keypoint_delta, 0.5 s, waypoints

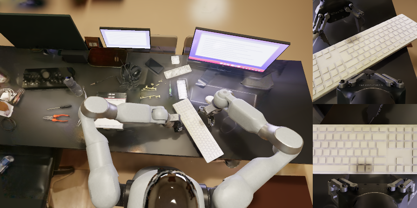R 300 1223 368, -19 98 -10, -47 0 88, 102. L 182 1209 304, 60 80 -5, -8 0 -100, 0. Camera 1282, 0 93 37, 100 1 0

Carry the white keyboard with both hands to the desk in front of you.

R472496467442497503530499529 L477490547492500477500500475
